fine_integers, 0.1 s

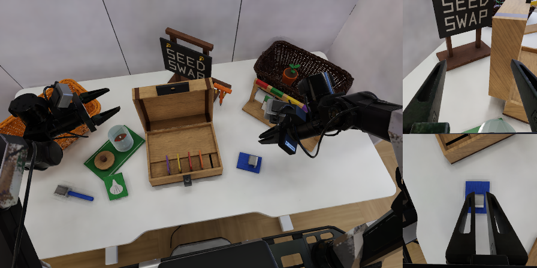R 307 -209 163, 22 61 -76, 91 -41 -7, 14. L 483 180 190, 39 -92 -6, -92 -39 0, 70. Camera 45 7 757, 46 -9 -89, -18 -98 0
30705,-20909,16283,-22044,-13818,-7584,1387,48347,18024,19014,15511,-10233,14627,7040

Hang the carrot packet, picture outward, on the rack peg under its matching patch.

30777,-18174,15035,-20712,-14377,-8051,1444,48348,18029,19014,15513,-10229,14626,7085
